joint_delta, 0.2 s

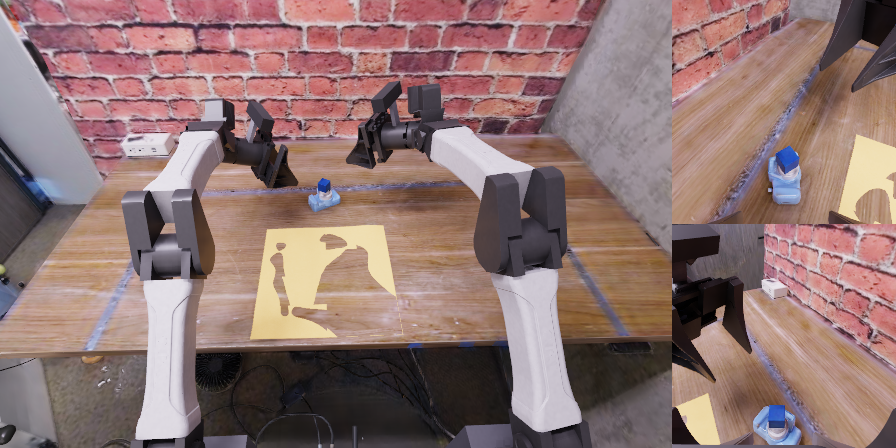R joints 10 136 124 -15 -47 -20, 595 -33 178, 48 82 -31, 86 -50 -1, 50. L joints 0 145 140 -44 54 43, 591 133 132, 39 -80 -45, -90 -44 1, 74. Camera -81 28 641, 70 -1 -71, -3 -100 -2

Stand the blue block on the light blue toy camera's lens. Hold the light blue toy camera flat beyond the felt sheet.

R501501498499504502499 L500513511493500500499
